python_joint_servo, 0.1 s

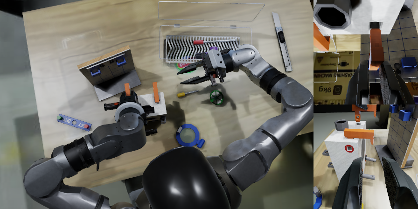R joints -36 -81 59 10 81 -31 67, 252 -138 140, 19 97 -14, 98 -20 -2, 22. L joints -109 55 -80 -36 29 -9 -75, 269 13 172, 62 -20 -76, 31 95 1, 11. Camera 100 19 931, 15 -8 -99, -46 -89 0
right.servo_j([-0.628, -1.411, 1.028, 0.172, 1.411, -0.542, 1.177])
right.gripper.move(0.022)
left.servo_j([-1.905, 0.961, -1.402, -0.631, 0.499, -0.151, -1.303])
left.gripper.move(0.011)

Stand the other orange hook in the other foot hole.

right.gripper.move(0.021)
left.servo_j([-1.901, 0.970, -1.403, -0.639, 0.506, -0.153, -1.295])
left.gripper.move(0.000)
